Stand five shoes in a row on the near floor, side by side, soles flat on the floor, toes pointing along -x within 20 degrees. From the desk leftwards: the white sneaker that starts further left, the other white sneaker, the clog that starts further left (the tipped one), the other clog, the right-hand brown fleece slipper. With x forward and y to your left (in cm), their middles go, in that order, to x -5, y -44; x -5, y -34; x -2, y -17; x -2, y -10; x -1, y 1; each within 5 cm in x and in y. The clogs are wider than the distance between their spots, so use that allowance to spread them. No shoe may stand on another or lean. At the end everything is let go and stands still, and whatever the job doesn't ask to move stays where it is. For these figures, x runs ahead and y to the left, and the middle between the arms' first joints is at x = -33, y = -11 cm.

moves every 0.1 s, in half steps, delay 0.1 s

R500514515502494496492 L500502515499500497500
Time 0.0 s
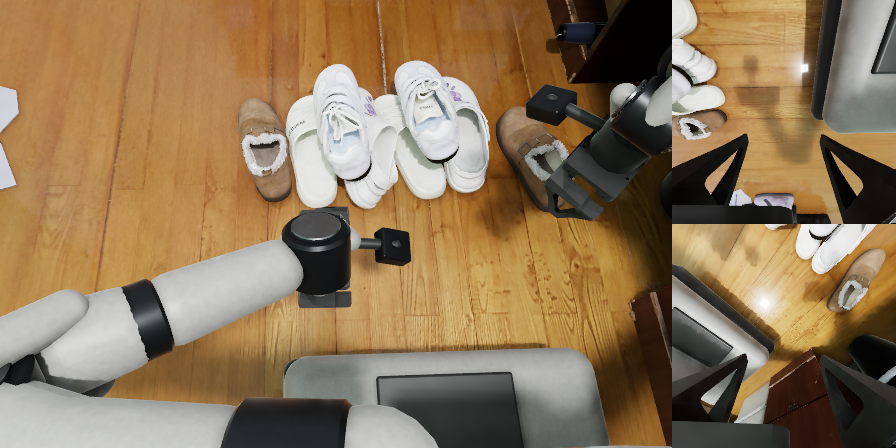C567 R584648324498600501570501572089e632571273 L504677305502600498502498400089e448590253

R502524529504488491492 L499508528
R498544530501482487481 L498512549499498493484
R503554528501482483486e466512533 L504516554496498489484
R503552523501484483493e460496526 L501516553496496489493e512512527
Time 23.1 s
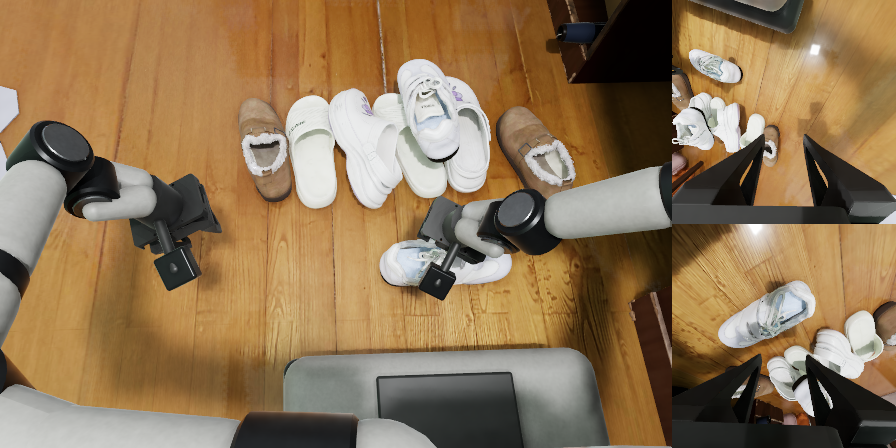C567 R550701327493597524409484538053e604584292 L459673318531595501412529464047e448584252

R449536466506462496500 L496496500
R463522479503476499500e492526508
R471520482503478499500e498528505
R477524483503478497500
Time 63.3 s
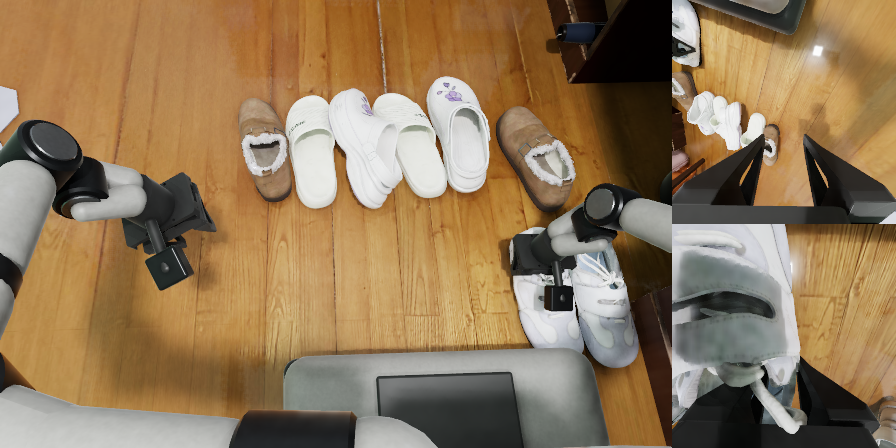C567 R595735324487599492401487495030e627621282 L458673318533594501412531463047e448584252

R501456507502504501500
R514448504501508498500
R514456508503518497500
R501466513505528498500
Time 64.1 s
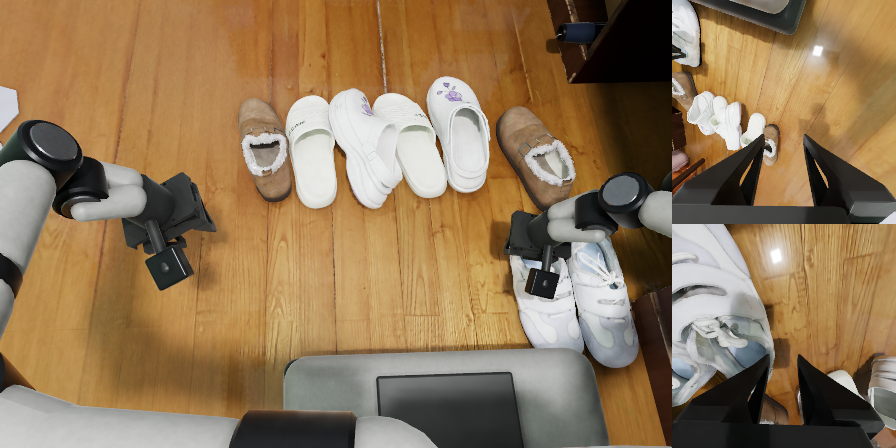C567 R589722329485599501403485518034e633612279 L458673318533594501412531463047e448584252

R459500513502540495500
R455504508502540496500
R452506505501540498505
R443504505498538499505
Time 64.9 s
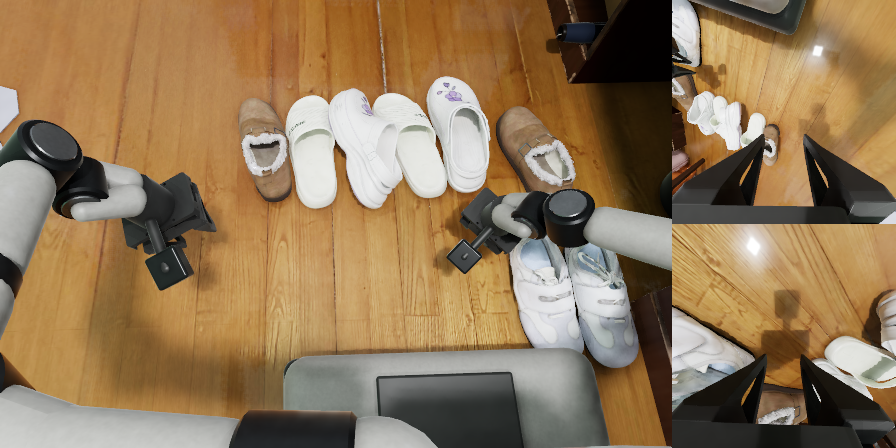C567 R571720338494599514430486570041e629619281 L458673318533594501412531463047e448584252

R448498509495540506505
R450498508494540508505
R453498507493538510505
R454498506491538511500
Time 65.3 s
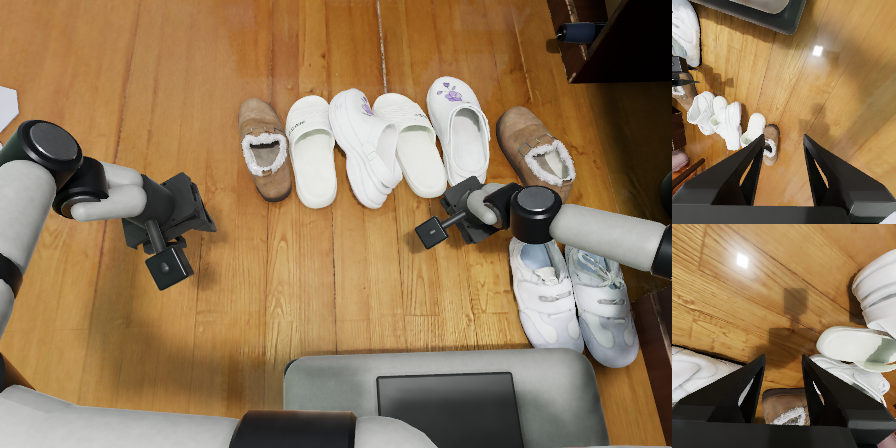C567 R562718343494599515453484587045e623625283 L458673318533594501412531463047e448584252

R458498505490538513500
R460498506489538515500
R465500509491538516500
R468502508490536517500
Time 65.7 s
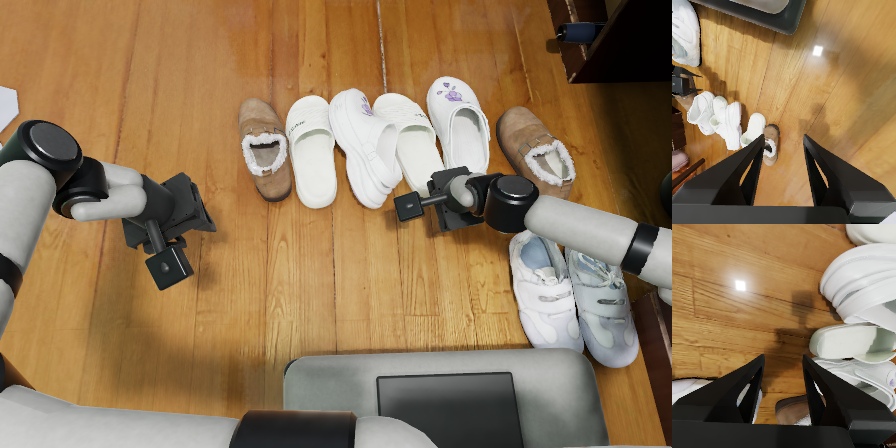C567 R554716346488598512479485597046e618631284 L458673318533594501412531463047e448584252

R470502508489536519500
R475500511489536519500
R477500512490534522500
R476502509489532524500
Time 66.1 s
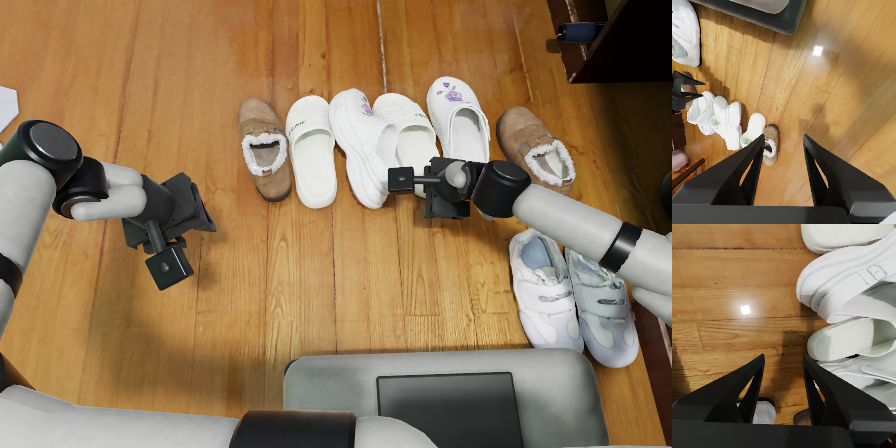C567 R548714350477597511505489599046e614637283 L458673318533594501412531463047e448584252

R479504508489532526500
R479504508490530526500
R481504509492530527500
R482504507491528529500
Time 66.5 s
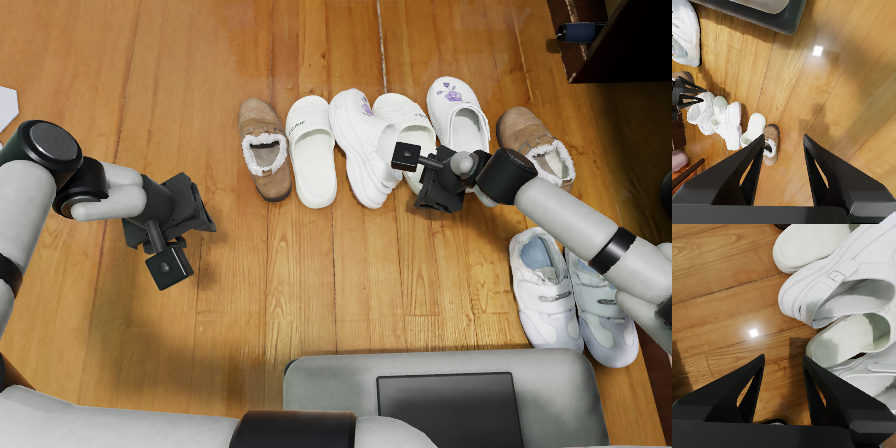C567 R545713355462592514528497596046e612643280 L458673318533594501412531463047e448584252

R480502506491526531500
R483502510492526532500
R482502512493524534500
R480502511493522534500
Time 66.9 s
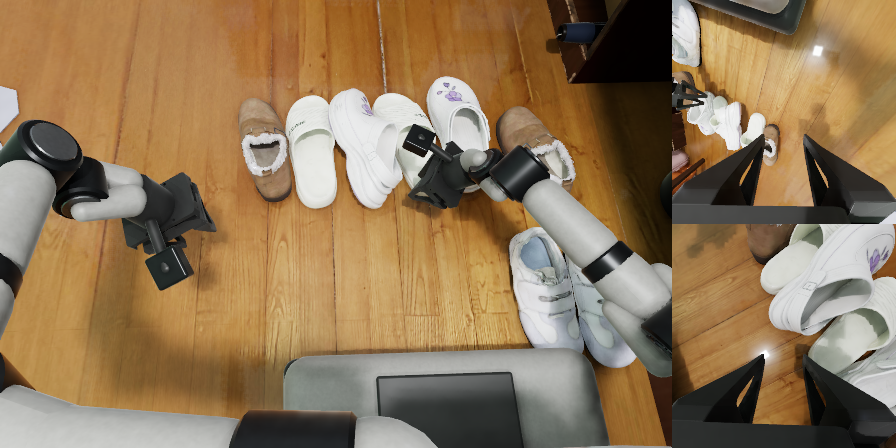C567 R543712358447583518545509589046e610650276 L458673318533594501412531463047e448584252

R483502510493524534500
R484502511493524534500
R485508509494524532500
R484506512493522534500
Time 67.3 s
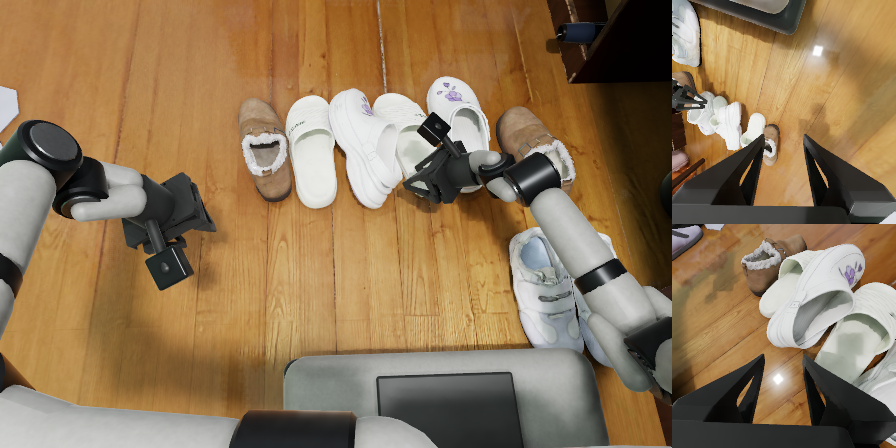C567 R541711362434571525554521581046e607656271 L458673318533594501412531463047e448584252

R484508511492522533500
R489510510492524533500
R486510507491522531500
R487512505490520528500
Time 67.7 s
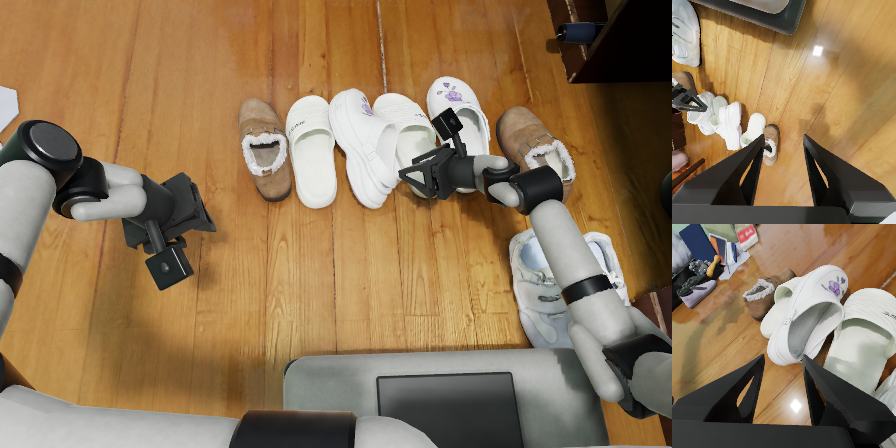C567 R539710367424553536560538570046e600661267 L458673318533594501412531463047e448584252

R489508504492516523500
R489506504490516522500
R489508504488516523500
R490510502490512517500
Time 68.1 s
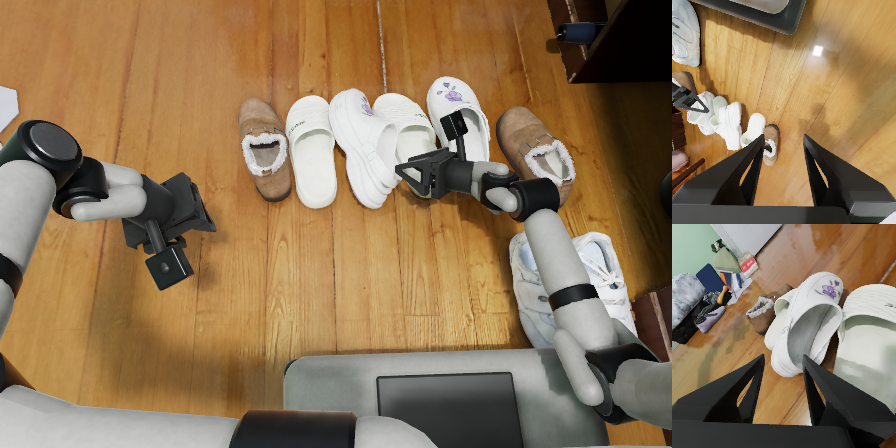C567 R538710368421544542561550562046e595663266 L458673318533594501412531463047e448584252

R492510499492508512500
R494506499492508512500
R498506499494506508500
R498508495496504505500
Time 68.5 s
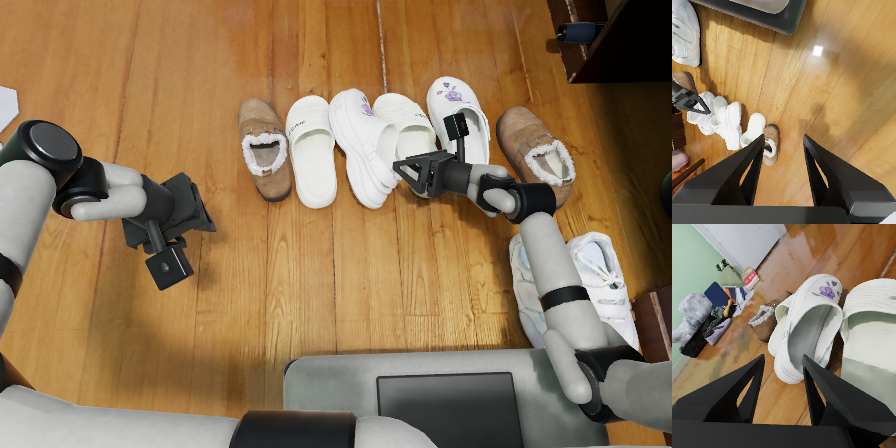C567 R537711370420538546559559555046e592664265 L458673318533594501412531463047e448584252

R498510495
R500508496
R500506496
R500506496
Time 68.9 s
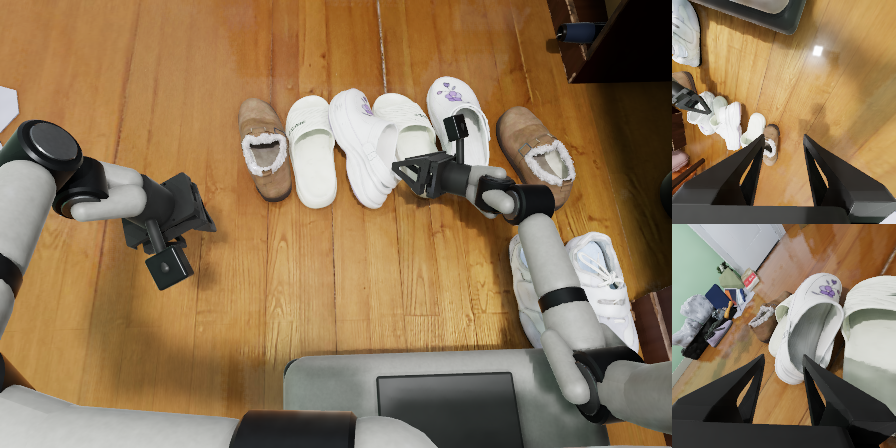C567 R536711369420538546559560554046e591664265 L458673318533594501412531463047e448584252

R500506496
hold
hold
hold
